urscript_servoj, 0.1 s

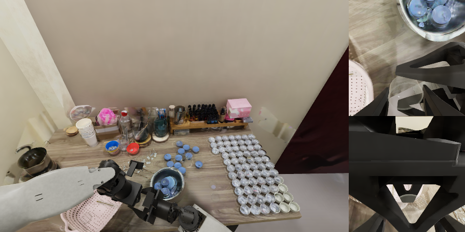R joints -8 -18 50 98 -4 -1 19, 440 214 117, 36 93 -10, 92 -34 20, 54. L joints 59 68 -87 -121 121 46 -48, 438 217 130, 16 -16 -97, -36 -93 9, 40. Torso joints -310. Base. Camera 156 58 748, 76 1 -64, 0 -100 -2
servoj([-0.1466, -0.3105, 0.8804, 1.7073, -0.0765, -0.0195, 0.3321]) # right
rq_move(101) # right
servoj([1.0376, 1.1955, -1.5131, -2.1181, 2.1150, 0.7945, -0.8403]) # left
rq_move(142) # left
set_torso([-0.310])
set_base([0.000, 0.000, 0.0000])

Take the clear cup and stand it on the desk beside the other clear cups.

rq_move(148) # left
set_base([0.000, 0.000, -0.0001])
